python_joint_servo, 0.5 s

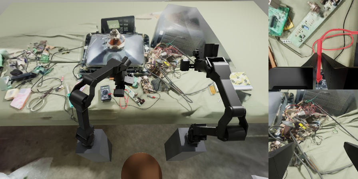R joints 1 71 73 -44 -1 0, 357 -304 274, 75 2 -67, 2 -100 -2, 86. L joints -31 107 86 -65 2 63, 307 114 95, 4 -7 -100, -100 9 -4, 5. Camera -199 40 874, 54 -1 -84, -2 -100 0
right.servo_j([0.009, 1.246, 1.283, -0.768, -0.015, 0.005])
right.gripper.move(0.086)
left.servo_j([-0.548, 1.874, 1.503, -1.137, 0.038, 1.105])
left.gripper.move(0.005)

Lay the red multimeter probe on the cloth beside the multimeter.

left.servo_j([-0.367, 1.811, 1.386, -1.119, 0.032, 1.492])
left.gripper.move(0.000)
